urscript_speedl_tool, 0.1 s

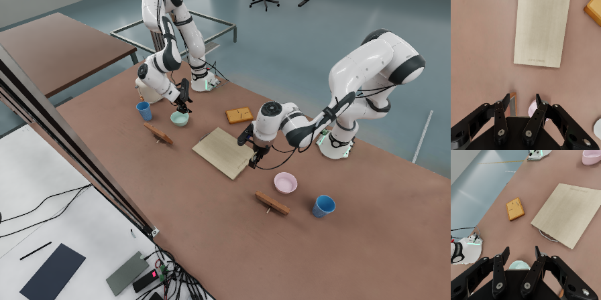R -208 841 954, 47 84 26, -3 31 -95, 65. L 145 853 574, -4 100 5, 59 -2 81, 66. Camera 1056, -1 80 60, 100 1 0

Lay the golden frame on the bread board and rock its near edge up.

speedl(in_tool([0.117, -0.023, 0.061, 0.01, -0.09, -0.24]), a=5) # right
rq_move(70) # right
speedl(in_tool([0.000, 0.000, 0.000, 0.00, 0.00, 0.00]), a=5) # left
rq_move(66) # left
